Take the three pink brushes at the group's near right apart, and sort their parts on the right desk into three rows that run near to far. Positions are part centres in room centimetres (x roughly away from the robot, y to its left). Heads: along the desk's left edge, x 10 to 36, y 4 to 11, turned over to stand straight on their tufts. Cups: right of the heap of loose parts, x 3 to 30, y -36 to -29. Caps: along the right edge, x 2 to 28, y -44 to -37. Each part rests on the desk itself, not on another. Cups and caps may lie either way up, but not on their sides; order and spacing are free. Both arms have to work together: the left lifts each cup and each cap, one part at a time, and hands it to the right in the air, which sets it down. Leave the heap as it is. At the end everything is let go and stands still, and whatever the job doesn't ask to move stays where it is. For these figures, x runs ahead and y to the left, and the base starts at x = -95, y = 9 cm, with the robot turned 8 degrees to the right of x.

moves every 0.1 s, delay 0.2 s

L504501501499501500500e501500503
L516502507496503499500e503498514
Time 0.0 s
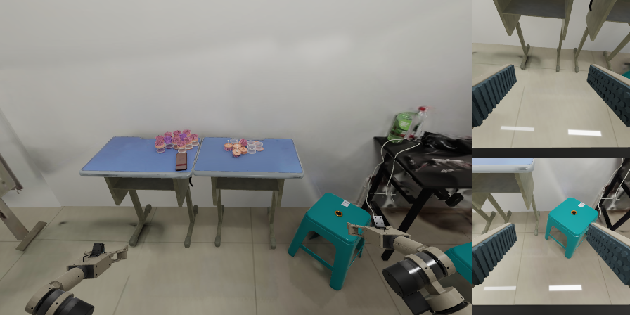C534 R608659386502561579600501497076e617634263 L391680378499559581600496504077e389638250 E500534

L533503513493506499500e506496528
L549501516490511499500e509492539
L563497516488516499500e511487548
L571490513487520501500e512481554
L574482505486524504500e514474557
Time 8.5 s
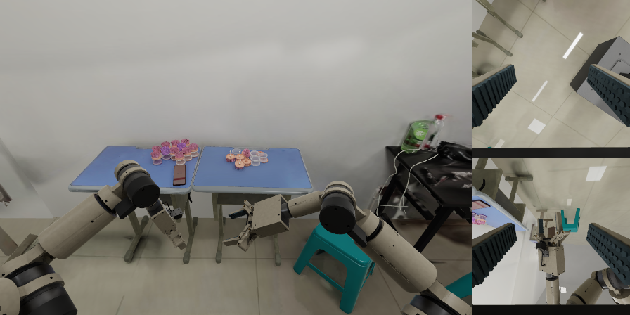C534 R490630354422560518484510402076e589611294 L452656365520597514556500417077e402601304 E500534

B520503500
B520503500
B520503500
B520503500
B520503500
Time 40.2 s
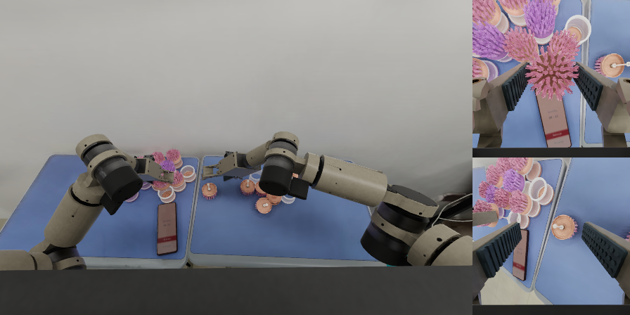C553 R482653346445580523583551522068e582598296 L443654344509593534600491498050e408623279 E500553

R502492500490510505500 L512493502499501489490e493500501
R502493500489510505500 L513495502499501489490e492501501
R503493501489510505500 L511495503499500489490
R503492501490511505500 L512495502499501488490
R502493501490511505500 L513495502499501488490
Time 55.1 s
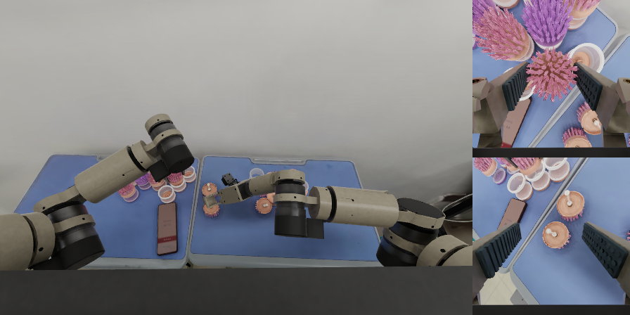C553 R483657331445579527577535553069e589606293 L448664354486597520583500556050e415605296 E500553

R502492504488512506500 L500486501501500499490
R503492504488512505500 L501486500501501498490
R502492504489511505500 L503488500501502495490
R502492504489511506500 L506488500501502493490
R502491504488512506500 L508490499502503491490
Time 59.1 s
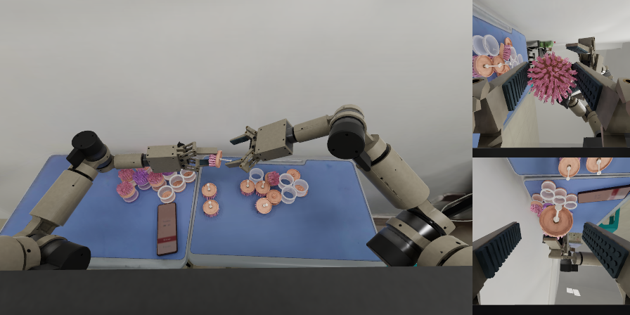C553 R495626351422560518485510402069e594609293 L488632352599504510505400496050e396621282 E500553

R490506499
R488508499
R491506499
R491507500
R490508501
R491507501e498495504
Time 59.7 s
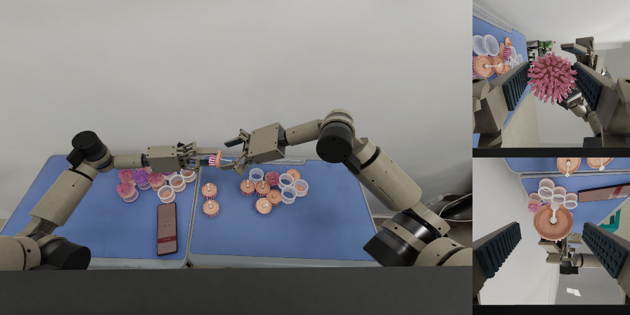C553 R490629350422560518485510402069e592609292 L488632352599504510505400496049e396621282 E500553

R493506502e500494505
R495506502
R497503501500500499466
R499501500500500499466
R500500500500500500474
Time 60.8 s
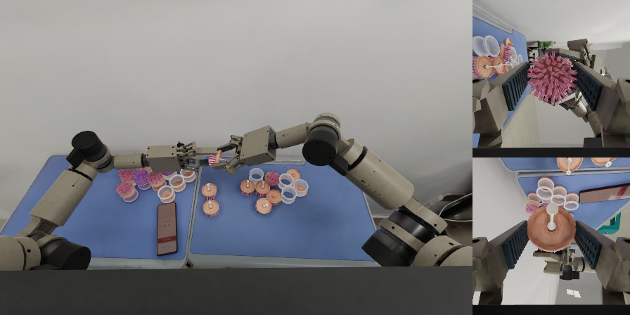C553 R486632351422560518485510402050e590607293 L488632352599504511505400496051e396621282 E500553

hold
hold
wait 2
R504497498501499500490 L496500500
R509494497502498500490 L491499499
R507499494507493497490 L489500499500500501500
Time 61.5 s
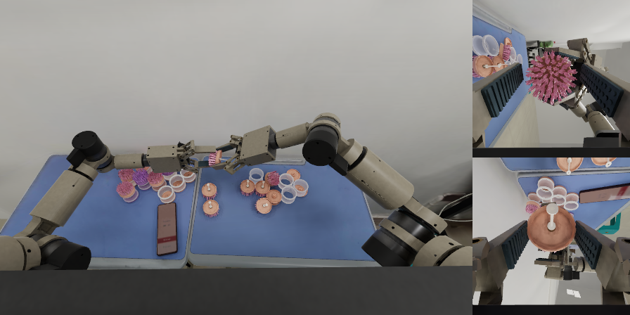C553 R486632350422560518486511402050e590607293 L487632352599504510505400496065e395621282 E500553

R503504491511488495490 L490501500501501502500
R500507490512487495490 L491503501503502504500
R499508491513488495490 L491505502505503506500
R499508490513488495490 L492507503505504508500
R499508490513487495490 L492507504506505509500
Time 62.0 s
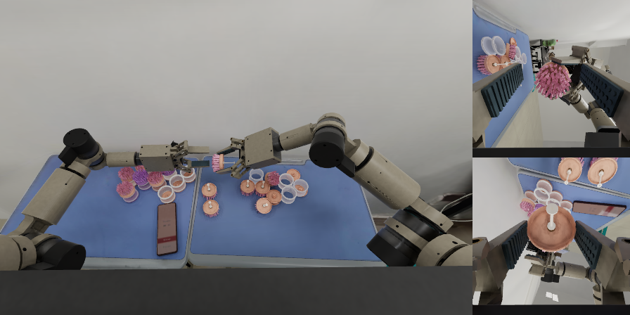C553 R488633347423562515504528404050e593607293 L483633352599508508509401493065e392620283 E500553

R498508491512487495490 L493507503507505509500
R498508491512487494490 L494507504507505510500
R499508491513487494490 L493507504507505510500
R499508491513488495490 L493507504507505510500
R499509491513488495490 L494508503506506510500
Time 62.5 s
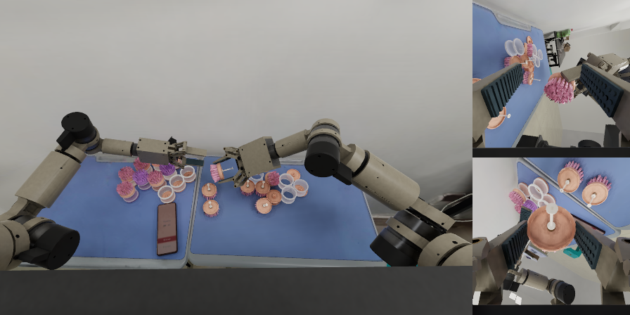C553 R487637341427567512530548418050e594607294 L479637353597525501525405480065e389613290 E500553

R498509490513487495490 L494507503506506509500
R498508490512487495490 L493507504507505509500
R499508491512487495490 L493508504507505510500
R499508491513487495490 L494508504507505510500
R499508491513488495490 L494507504507505510500
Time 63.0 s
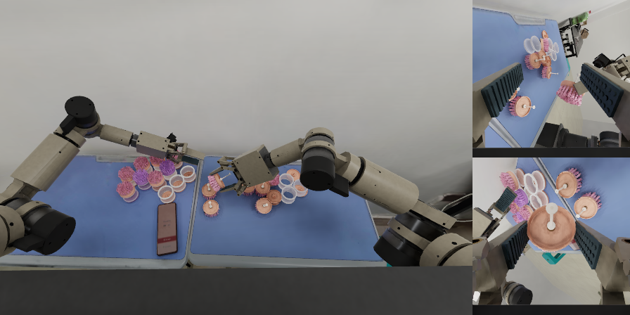C553 R486642335430571511555563445050e594606294 L475642355589545495540416464065e389605297 E500553

R498509491513488495490 L493507504507506510500
R498509491513487494490 L493507504507506510500
R499508490512487494490 L494507504507505509500
R499508491512487495490 L494507503507505509500
R499508491513487495490e497505495 L494508503507506510500
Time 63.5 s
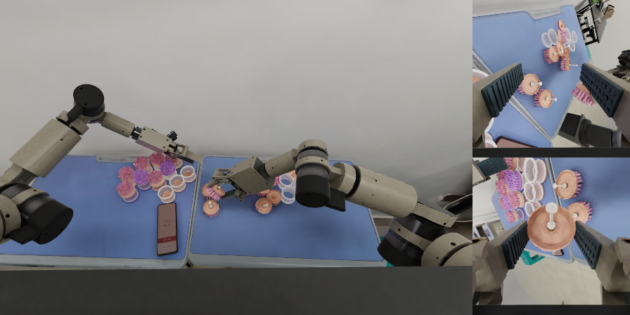C553 R485646331434574513570566474050e594606294 L471646357580560494550428451065e389600301 E500553

R498508491513487495490e496505495 L494508504507506510500
R497508490512487495490 L493507504507505510500
R499509490513488495490 L493507504506505510500
R499508491513488495490 L494507504506505509500
R499509491512487494490 L494507504507506509500
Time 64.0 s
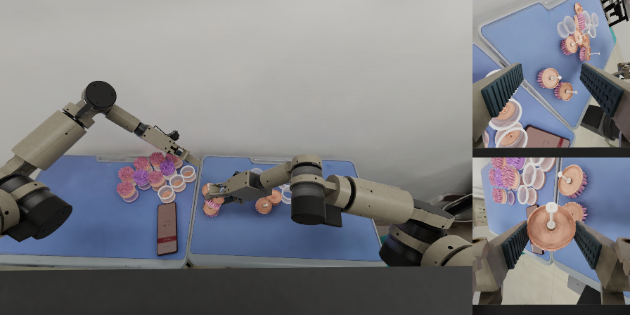C553 R484651326438577516578561508050e593607293 L467650359566575495556446438065e391596304 E500553

R498508491513487495490 L494507503507506510500
R498508491513487495490 L494507504507505510500
R499509490512487494490 L494507504507505510500
R499509491513487495490e498505495 L494507503506506510500
R499510491513487495490e498507494 L494507503506506509500
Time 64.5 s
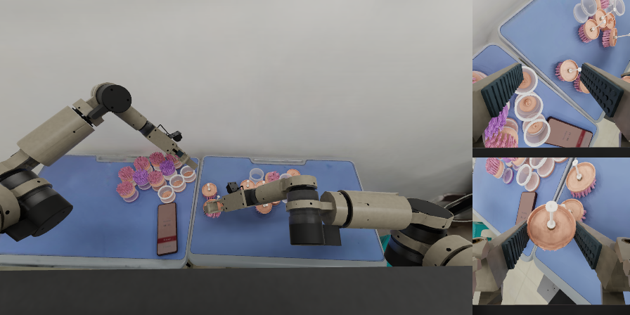C553 R484656320441578520578547541050e593607293 L464654361551586499558465426065e393593306 E500553

R498511490512488495490 L493507504507505509500
R498510492512488495490 L493508504507505510500
R499511492512488495490 L494508504507506510500
R500506496506494497490 L497504502504503505500
R500507496505495498490 L497504501503503505500
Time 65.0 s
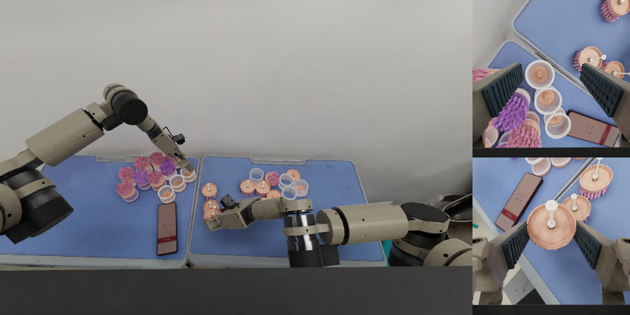C553 R483661316443578526568527568050e593608292 L460658363534594506555485417065e396592307 E500553

R499509496508492497490 L495506503505504508500
R500508496506494497490 L497504503504503506500
R500506498504496498490 L497503501503503504500
R500506498504495498490 L497503501503503505500e508507496
R500507498504496498490 L498502501501501503500e509508496
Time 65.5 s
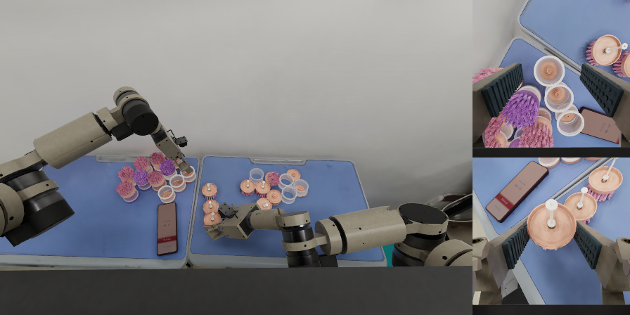C553 R483665314444578528560515579050e592609291 L458661365523597512550498413065e398592307 E500553

R500508499503497499490
R500508499503497499490
R501507500503498499490
R500506499502498499490
R500505499502498499490
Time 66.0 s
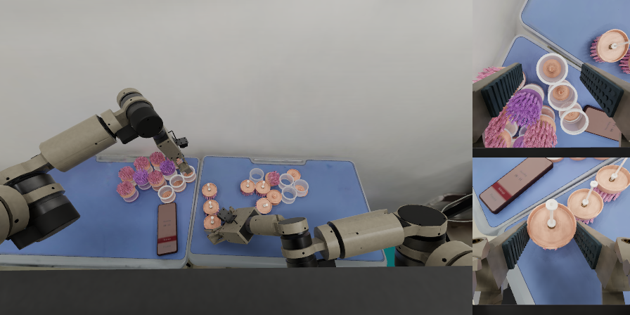C553 R483669313444577530555508583050e593609291 L457661365521597512549500413065e400593306 E500553

R500504500502498499490 Le503505497
R500505500502498499490 Le504506497
R500504500
R501504499501498499490
R500503499
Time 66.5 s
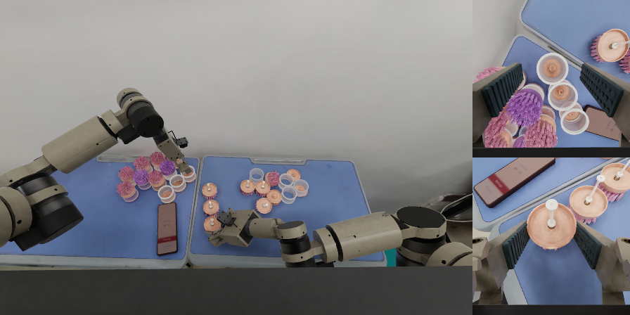C553 R483671313444577531553505585050e592610290 L457661365521597512549500413065e402594305 E500553

R500502500
R500502500
R500503500501499500490
R500503500
R501503500
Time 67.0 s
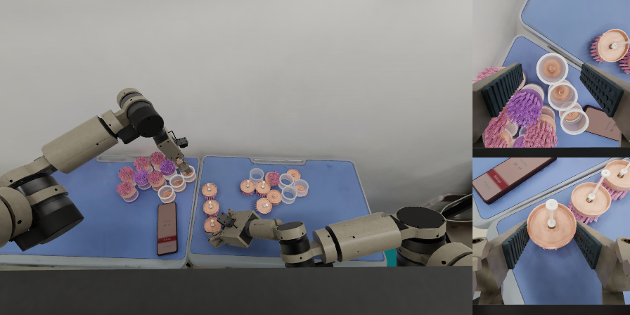C553 R483672313444577530551503586050e592610290 L457661365521597512549500413065e402594305 E500553

R501502500501499499490
R500502500
R500502500
R500503500501499500490
R500503500
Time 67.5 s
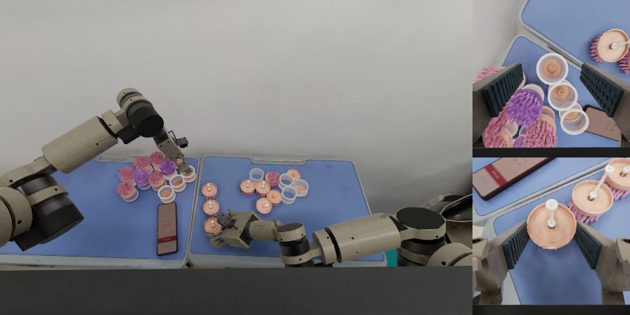C553 R483674313444577531550502587050e592610290 L457661365521597512549500413065e402594305 E500553

R501503500
R500502500501499500490
hold
hold
hold
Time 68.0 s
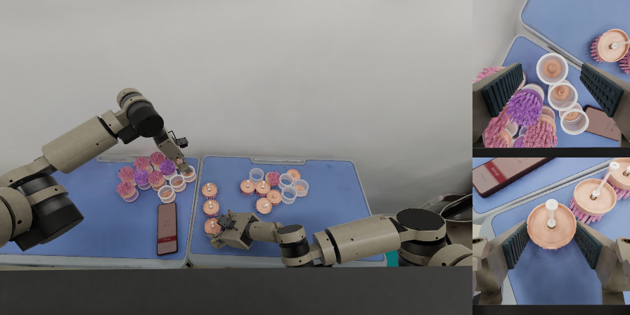C553 R483675313443576531549500587050e593611290 L457661365521597512549500413065e402594305 E500553

hold
R501500500500500499514 L500506500
R501500500500500499514 L501512500
R500500500500500500512 L501514499
L500514499
L500514500
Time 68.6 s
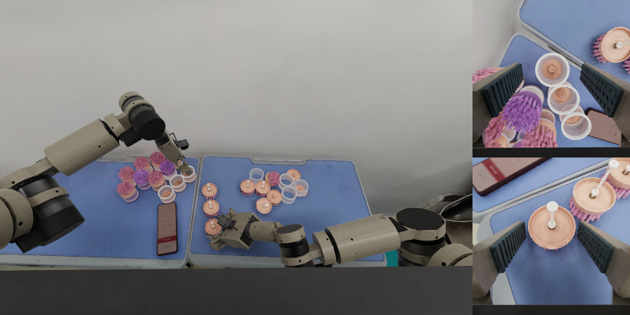C553 R483675313444577531548500587063e593610290 L457665365521597512549500413065e402596305 E500553

R500494500499501500500 L500514500
R501488499498502501500 L500514499500501500500
R501490499 L500509499
R501493500499501500500 L500504500
R501492500498502500500 L501504500
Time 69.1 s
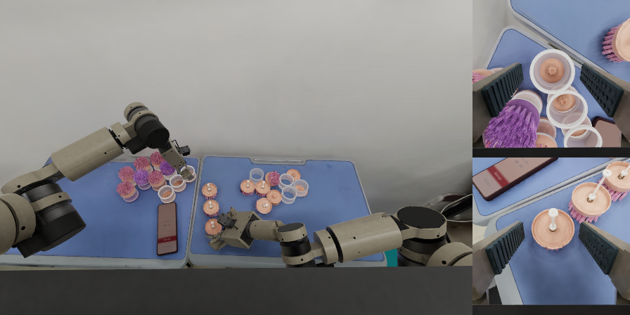C553 R483672313444577531550501587063e593610290 L457672365521597512549500413065e403598304 E500553

R501490499498502500506 L501503500500500500468
R502489499498502500506 L500501500500500500468
R503487500494506501505 L500500500500500500477
R504487502491509502500 L500500500500500500488
R503488502492508502500 L500500500500500500488
